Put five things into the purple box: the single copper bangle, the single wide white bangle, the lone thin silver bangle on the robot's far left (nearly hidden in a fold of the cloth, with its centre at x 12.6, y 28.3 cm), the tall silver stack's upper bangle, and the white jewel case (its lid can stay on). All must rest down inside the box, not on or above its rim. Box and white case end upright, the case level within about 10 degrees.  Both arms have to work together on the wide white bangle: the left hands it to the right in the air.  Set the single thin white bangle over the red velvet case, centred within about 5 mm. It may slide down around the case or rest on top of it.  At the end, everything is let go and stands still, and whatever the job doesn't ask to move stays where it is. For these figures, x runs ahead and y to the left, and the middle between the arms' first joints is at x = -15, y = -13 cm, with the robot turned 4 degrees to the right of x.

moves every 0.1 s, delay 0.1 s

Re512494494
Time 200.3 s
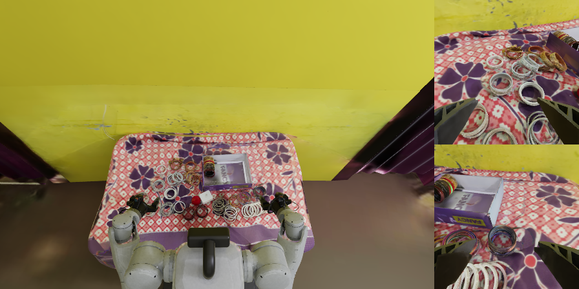C555 R575785372479558579597501525079e566771250 L421786368520559578597499476079e433771245

Re524487488
R500502498e531482486
R500503498e531481487
R500503498e530479489
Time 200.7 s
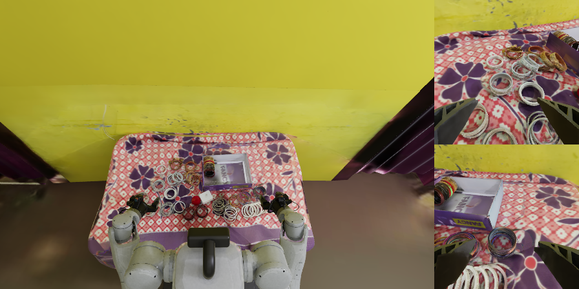C555 R575784372479557580597502524079e574767247 L421786368520559578597499476079e433771245

R500503498e530478491
R500503498e529477492
R500503498e528476494
R500503498e528474495
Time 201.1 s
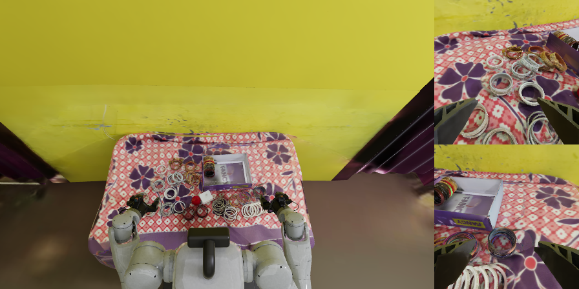C555 R575784372479557580597501524079e586758244 L421786368520559578597499476079e433771245

R500503498e523477497
R500504497
R500503498
hold
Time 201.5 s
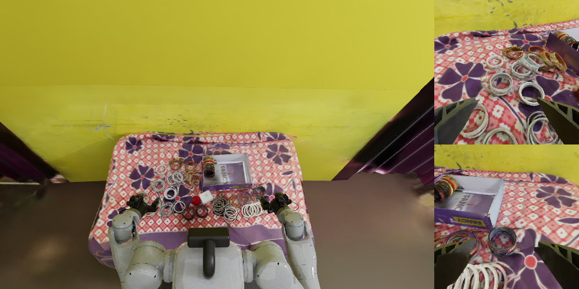C555 R574785372479557579597501525079e593752243 L421786368520559578597499476079e432770245

hold
Le488493494
Le476486489
L500502498e471482487
L501503498e471480488
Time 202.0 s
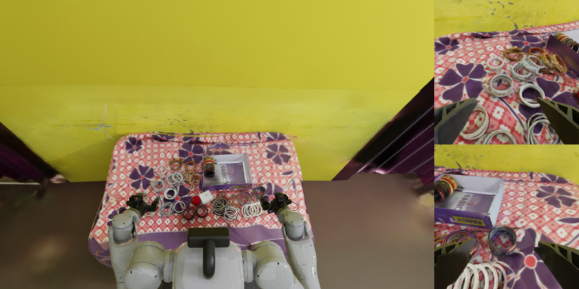C555 R574785372479558579597501525079e593751243 L421786368520559579597498477079e427767243

L501502498e471479490
L501502498e471478492
L500502499e472477494
L500503498e472476495
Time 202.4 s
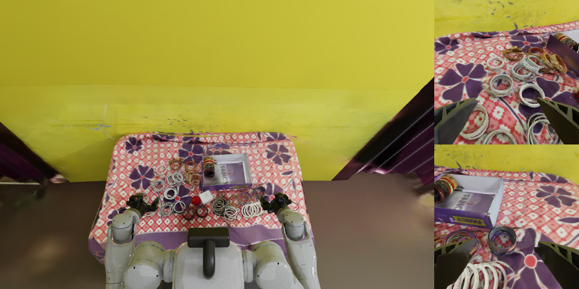C555 R575785372479558579597501525079e593751243 L421785368520559579597498477079e415759239

L500503498e473474497
L500503498
L500502498
hold
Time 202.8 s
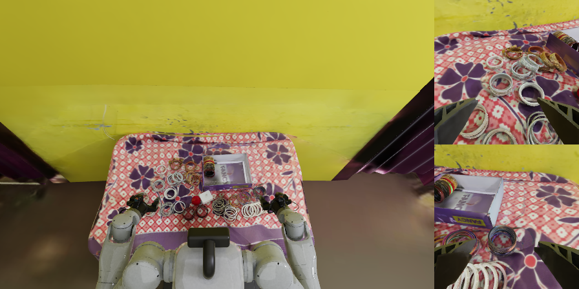C555 R575785372479558579597501525079e593752243 L421786368520559578597499476079e406751238

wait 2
R490501500498499499500 L497504510494501502500
R481501500497499499500 L495508520488501504500
R462499501494497498500 L492508532483502506460
R449501501491495497500 L491511538478503507460e442465586
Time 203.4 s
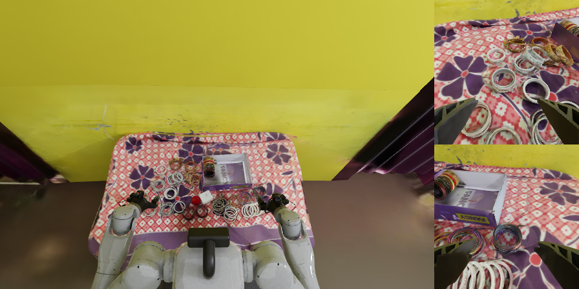C555 R570787371480562576597500525079e594753246 L419790372518570569597499476072e400751249

R438498503490493496500e519510548 L488511542478504509460e436429597
R435497504489493496500e535495567 L482519538473504512477e452413605
R434499502488492494500 L476519532477502512489e478428589
R432501501487492493500e519495598 L475518528479500510500e493437580
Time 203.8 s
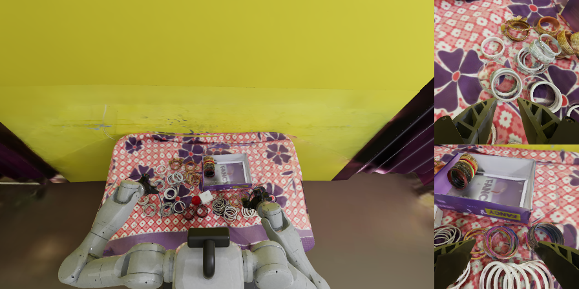C555 R548788370479574564595501530079e599756264 L421794385518586548595497469025e383736279

R428502501486491492500e495505604 L469512521483498510500e496447559
R427501502485491491500e472512604 L464507515488496509500e497455541
R423501503486490491500e468494612 L464502510492495508500e498463525
R421500505487490492500e469466617 L471499507496496506500e498475513
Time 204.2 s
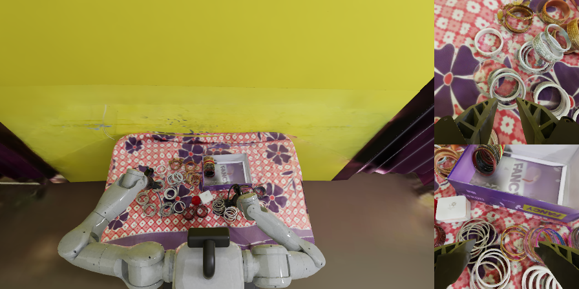C555 R525791368480586546593502536079e598756295 L419799389515593534595497468023e381726294

R433506506489491491500e466459600 L485498504499498503500
R443513508490492491500e458465580 L498499501
R461510509495495494500
R475508506497498498500
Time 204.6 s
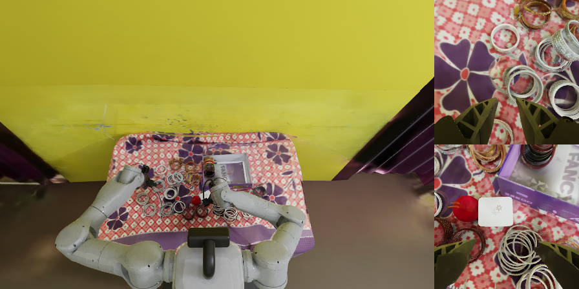C555 R500796368485594529589500545079e585747327 L414798391511594532595499470023e380720297

R487505502
R495501500e498492507 Le500495501
R498498500e502491505 Le500495501
R500497502
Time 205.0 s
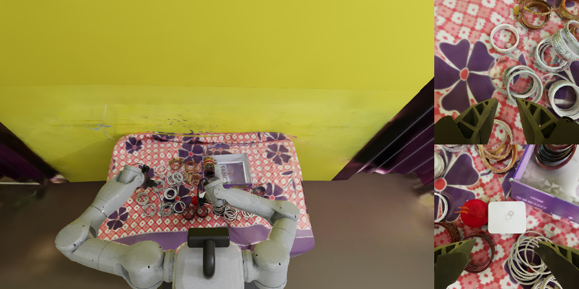C555 R496798369485595526589501546079e579746331 L414798391511594532595499470023e380720297

R499498501
R499499501
R499499501
R499499501
R499498501
R499498501
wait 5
R497510504501499500493 L502509503
R496521509501499500493 L504518507
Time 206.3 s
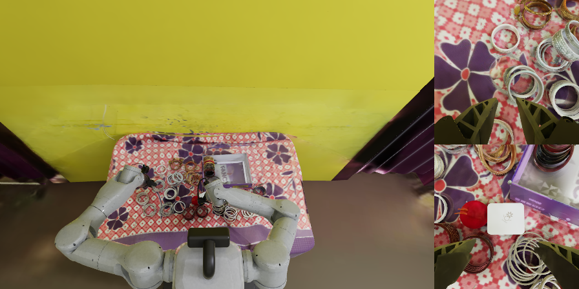C555 R496798370485595528588500547078e579745332 L414798391510594533596500471023e381720298

R495532508e495500503 L506526507
R495536508e494497506 L505528508
R498526508 L503523505
R499516505 L502516503
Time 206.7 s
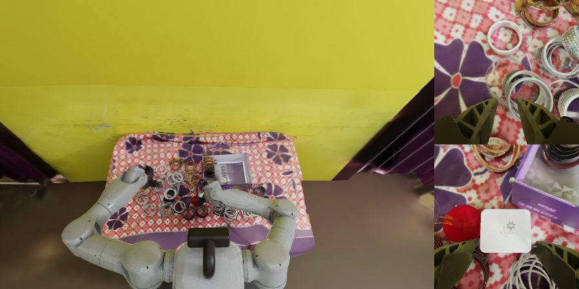C555 R494809374485595528588500547073e578745333 L415807395511594533596500471023e383723302

R498508502499499500460 L501508501500500501476
R499505499499499500460e500491506 L501504500500501500476e500494504
R499502498500500500460e501491506 L501501499500501500489e500493503
R502502498500500499460
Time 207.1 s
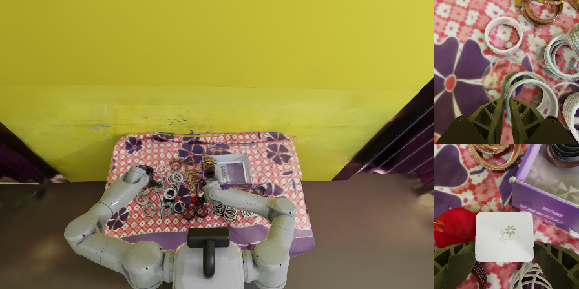C555 R493812375484595528588500548065e577744334 L416810396511594533595500470004e383723304

R502502498499500499460
R502502499
R501502499
R501502499
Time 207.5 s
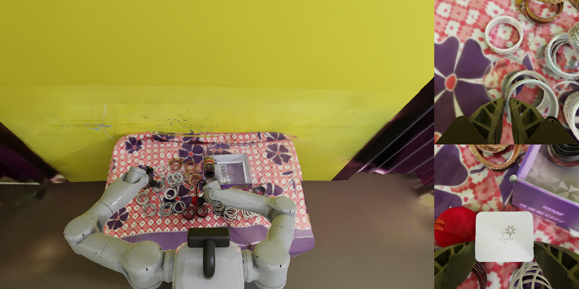C555 R493812374485595527588500548065e577743334 L415810395510594533595500470004e383722304

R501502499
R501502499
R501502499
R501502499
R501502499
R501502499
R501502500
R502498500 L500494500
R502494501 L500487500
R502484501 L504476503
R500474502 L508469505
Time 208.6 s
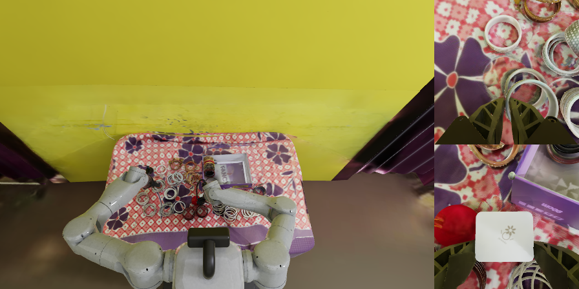C555 R494811374486596526588500548065e577742335 L416807394510594532595500470004e383721303

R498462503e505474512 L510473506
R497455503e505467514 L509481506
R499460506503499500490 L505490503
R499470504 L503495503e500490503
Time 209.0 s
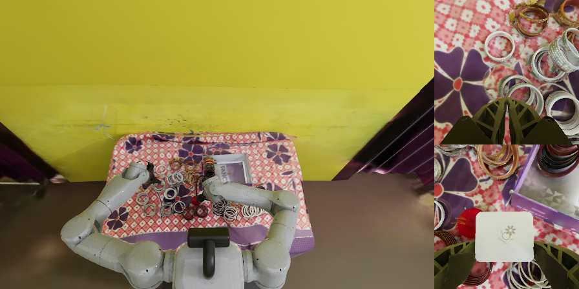C555 R493798373486596525588500548065e578734338 L418799395510594532595500470000e382720303

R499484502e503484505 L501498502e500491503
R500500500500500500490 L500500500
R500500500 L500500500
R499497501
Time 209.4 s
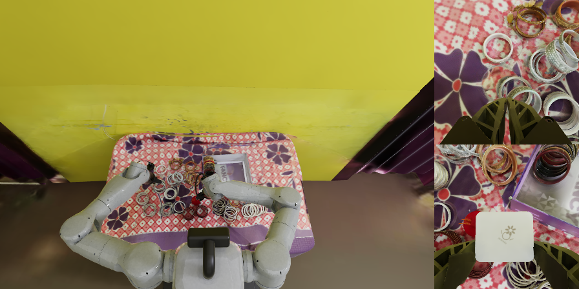C555 R494794373486596525588500548065e578730340 L419799395510594532595500470000e382718304

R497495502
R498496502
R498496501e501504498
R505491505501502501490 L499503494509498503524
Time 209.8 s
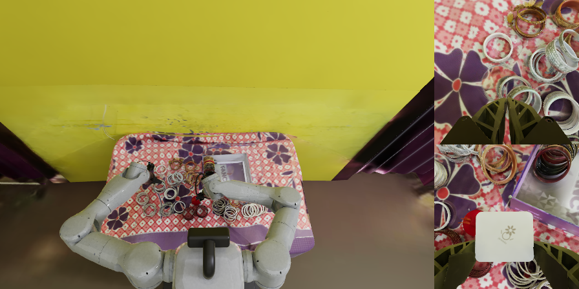C555 R494794373487596525588499548065e579729340 L419799395510594532595500470000e382717302

R511487508500503502490 L498506487518496506524
R526480517500507501490e519472498 L500513477521496507517
R536474524500510500490e523464497 L502516477523496507500
R548478533501512499490 L503521487514498504500
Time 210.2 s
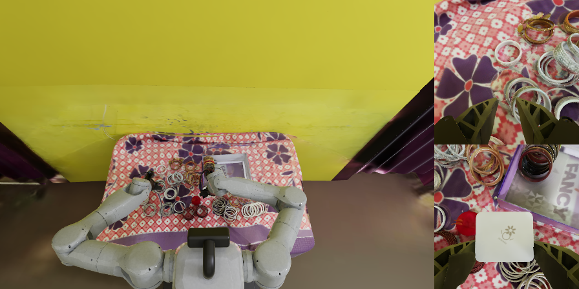C555 R501790376488596524591501542065e583725339 L417800393498581558596517479023e379717294

R551486535500513500490 L504525497504500501500
R554493534499514501490 L500517509
R553495534499513501490 L499513508
R551506532499513500490e513492491 L499506505500500500476
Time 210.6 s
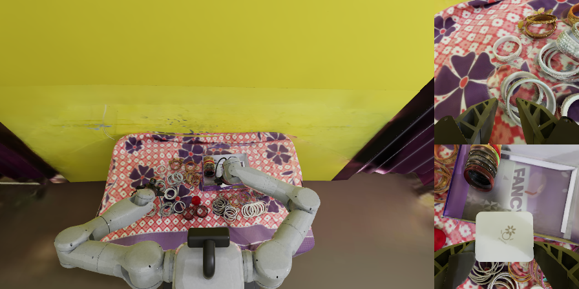C555 R521786390493597524597501525065e592719335 L418808392496576565596521481023e379720293

R547515531499514500490e508496494 L500503502500500500476
R532533521499509500490 L500501500500500500489
R516547511500504500490 L500501500499500500495
R503547500
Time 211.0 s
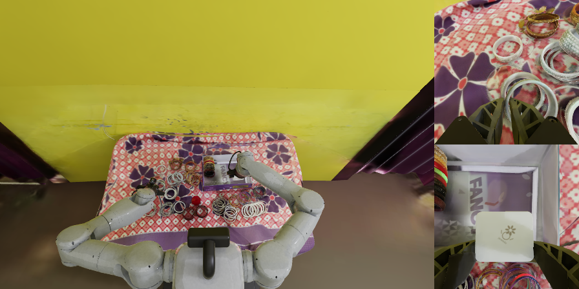C555 R536792401496597525599501510065e595719332 L418809393496576565596521481005e380720294

R498536498
R496522500
R497516499
R497507500500500501514
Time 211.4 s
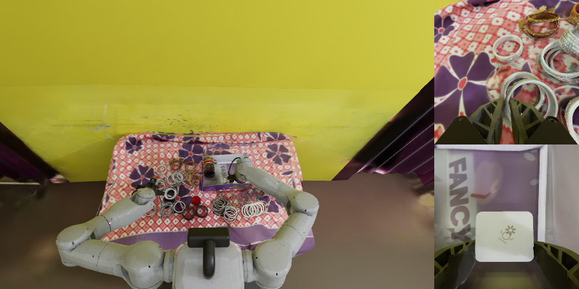C555 R538808401497597523600500510065e593725333 L418809393496576565596521481004e380720295

R498502500500500501509
R497499501500500501507
R497498501
R497498501
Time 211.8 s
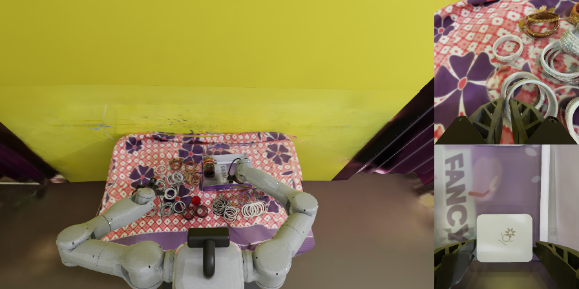C555 R538810401497597523600501509073e592726333 L418809393496576564596521481004e380720295

R498498501
R498498501
R498498501
R498498501
R498498501
R498498501
R498499501
hold
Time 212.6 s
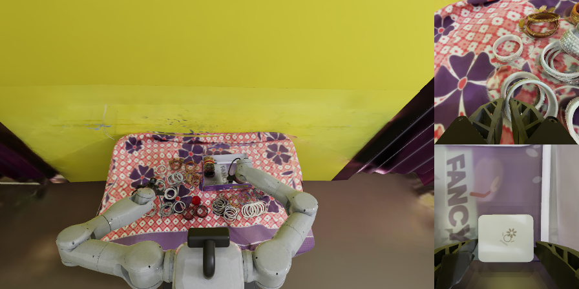C555 R537810401497597523600501509073e593725333 L418809393496576564596521481004e380720295

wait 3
R500490500 L500492500
R500479500 L500483500
R502462501 L503470503495495497496
R504452501 L506463505489491494496
R512454503509494502506 L510463511491493495496
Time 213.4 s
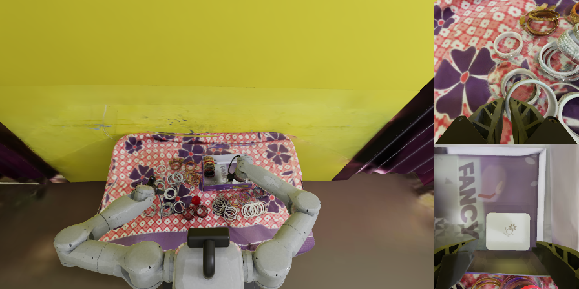C555 R537800400496598522600502510073e595722331 L418804390496583556597516484004e380719294

R520461503516487504506 L508471511494494497496
R532476497517485504500 L504484508497497499496
R537485495518485505500 L500491507
R541493493517486505500 L498496504
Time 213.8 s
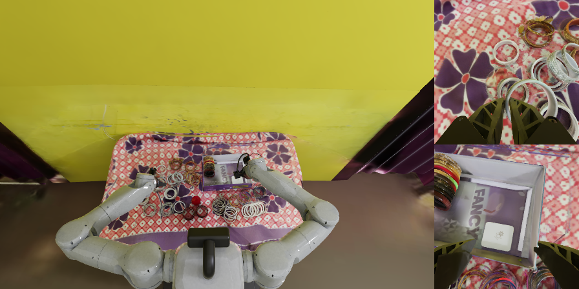C555 R544785402484590542596503529078e607717319 L421796392496588548599510489004e381718299

R542495493516486505500 L499496503
R535497494512489504500 L499496503
R531499494509493502500 L499496503
R517501496504496501500 L499496503
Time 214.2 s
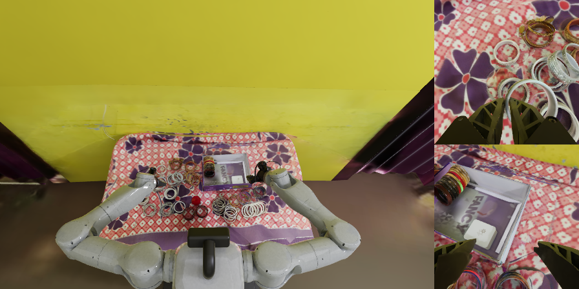C555 R558782401468577556588501548078e617714300 L421796393496588547599510489004e381718299

R509503497 L499496503
R501501499 L499497502
L500498501
hold
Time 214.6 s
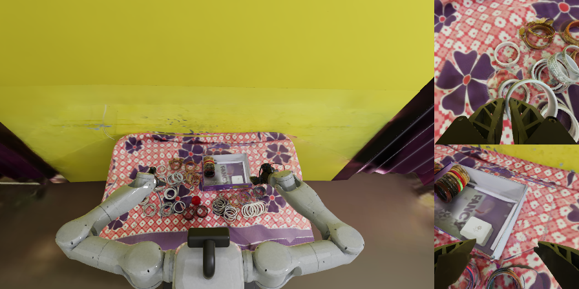C555 R561782400467576556587501550078e618713297 L421795393496588548599510489004e381718299

hold
hold
L509495502
L519491502499499499496
L540485504498499498496
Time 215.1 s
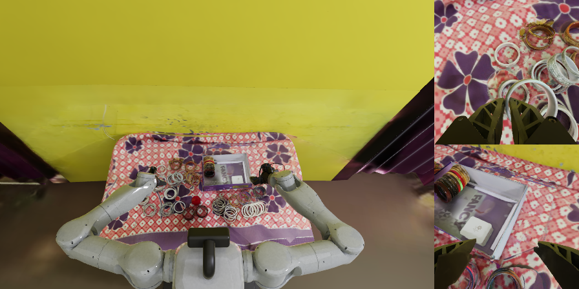C555 R561782400467576556587501550078e618713297 L423794393495588548599511490004e382718301

L551482506497498498496
L563485508497499498496
L564491508496498498496
L566497507495498497496e538515545
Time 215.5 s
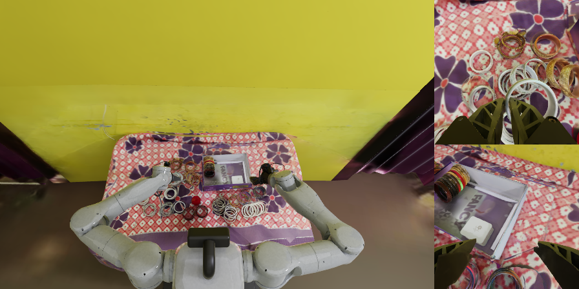C555 R561783400467576556587501550078e618713297 L444789395496590543599508494004e389721315

L565498508496498498496e543514543
L567501507495497498496
L566501506495497498496
L565500507496497498496
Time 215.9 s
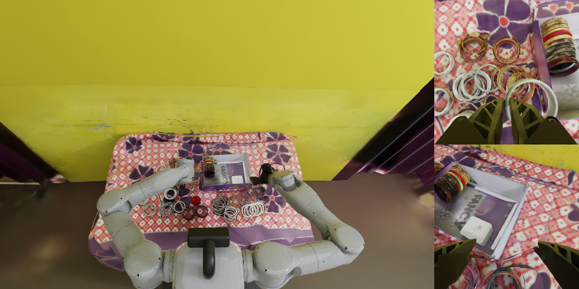C555 R561783400467576556587501550078e618713297 L471788399497593536600504497004e406725332

L564500507495497498496
L563506507495498498496e557491525
L562510508495497498496e558490520
L541531506497498500496
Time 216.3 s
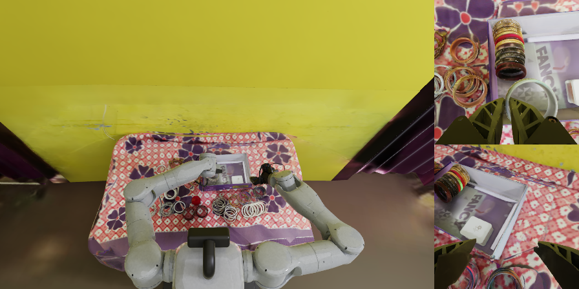C555 R561782400467576556587501550078e618713297 L497789401500596530600500501004e428725344

L524550504
L506554500
L502543498
L499529499
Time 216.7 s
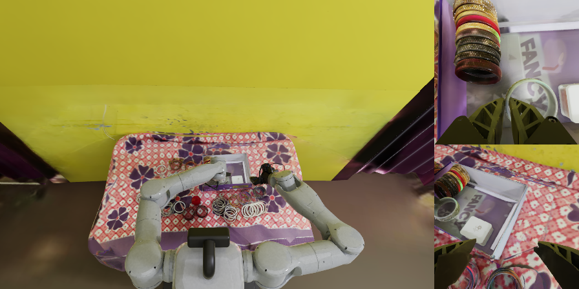C555 R561782400467576556587501550078e618713297 L507806404500596528600500502004e440730345

L499521498
L500511499499499500514
L500505499499499500509
L501502499500500500506e500495502
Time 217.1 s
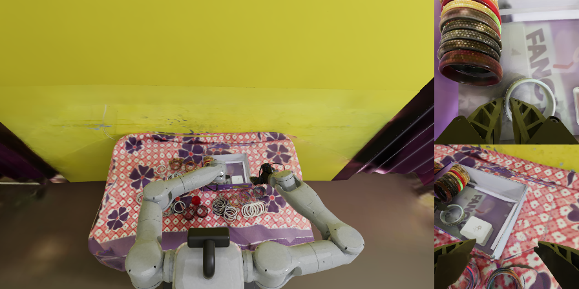C555 R561782400467576556587501550078e618713297 L506812404499596528600500503010e442732345

L501501499e500495502
hold
hold
hold
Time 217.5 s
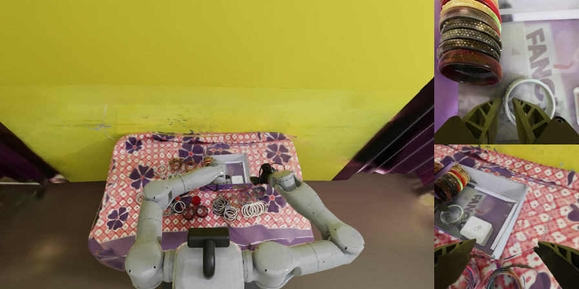C555 R561782400467576556587501550078e618713297 L506812404499596528600500503013e442731345

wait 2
L500490499
L500479498
L499459499
L498446498
L483449490
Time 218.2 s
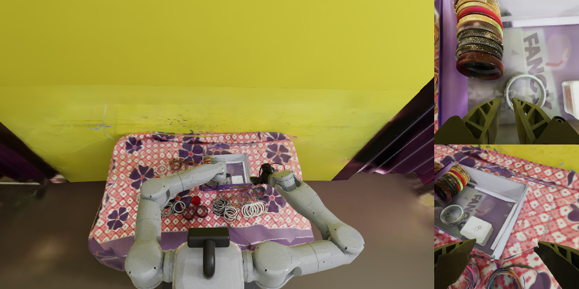C555 R561782400467576556587501550078e618713297 L506805402498596527600501503013e440728346

L466459480
L452480471501502499500e440479487
L449494468503505499500e436481479
L442504465503506501500
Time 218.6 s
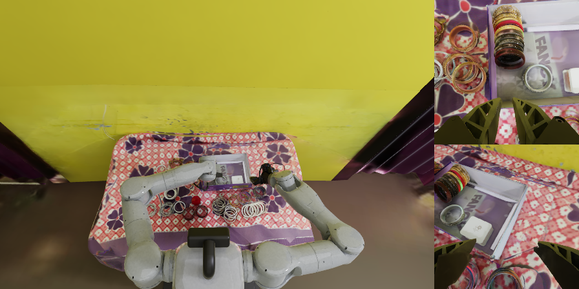C555 R561782400467576556587501550078e618713297 L495789394501596528600499502013e423720344

L445504464503506500500
L446504464503506499508
L446505463502505499508
L445506463502505500505
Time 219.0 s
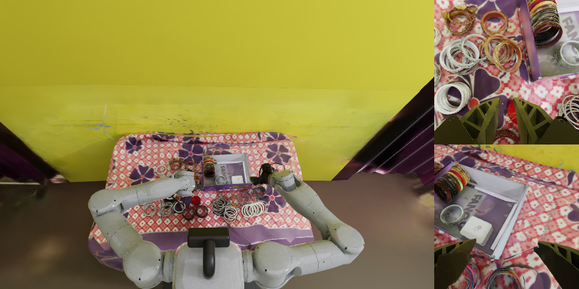C555 R561782400467576556587501550078e618713297 L469790379503594534600499493018e397716325

L445506463502505500500
L445506462501505500500
L445505463502505500500
L444505463502504500500
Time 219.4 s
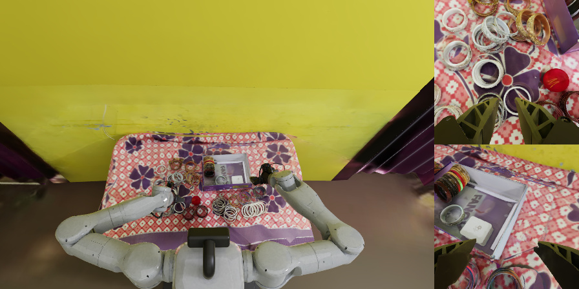C555 R561782400467576556587501550078e618713297 L447791365506593537599499485020e381713297

L444506462501504500500
L444506462501504500500
L443506462501503500500
L443508462501503500500e519463437
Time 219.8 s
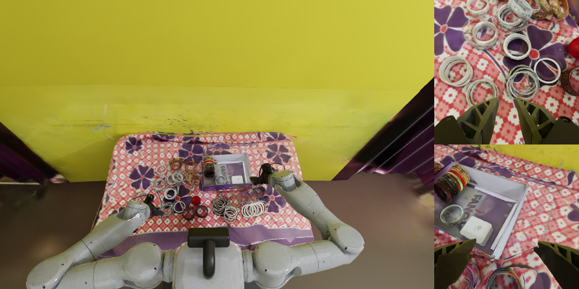C555 R561782400467576556587501550078e618713297 L425793351510591541597500477020e379706263

L442510462501503500500e522458453
L444519465501503501500
L450525469501502501500
L465524475
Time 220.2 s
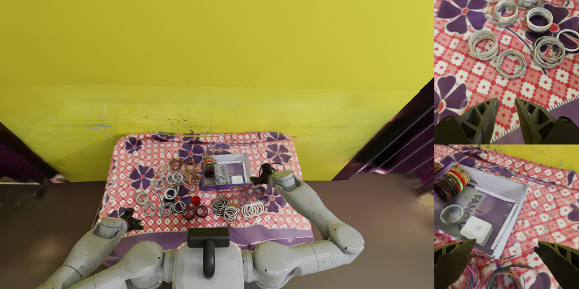C555 R561782400467576556587501550078e618713297 L405797338514589544596500470020e386694245

L475520482
L488511491
L495505496
L500501499
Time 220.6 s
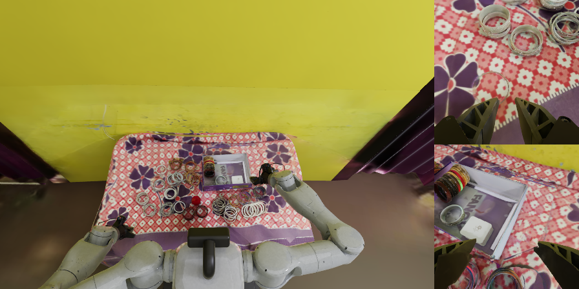C555 R561782400467576556587501550078e618713297 L397804332513589543596500471020e386692245

hold
L501509503
L502518507
L504523509
L503525510
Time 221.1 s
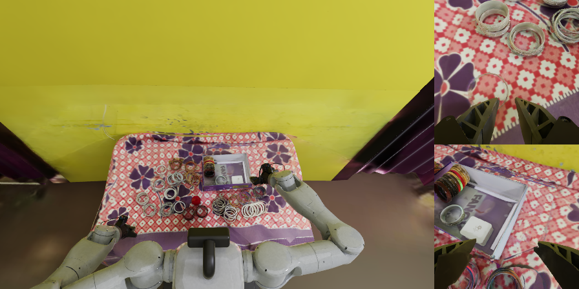C555 R561782400467576556587501550078e618713297 L398808334513589543596500470020e384695248

L502519508
L500513505
L499506502500500500479
L499503501500500500479
